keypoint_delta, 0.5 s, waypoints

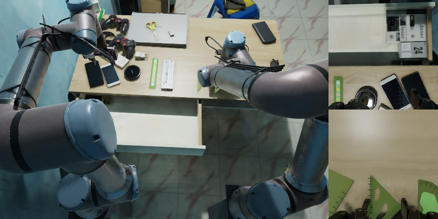R 262 986 643, 0 100 0, 100 0 -8, 53. L -274 784 619, 0 100 0, -100 0 8, 72. Camera 997, -2 89 45, 100 2 0

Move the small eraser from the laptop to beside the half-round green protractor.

R487454518487500500512500498 L501500500493499500502500501
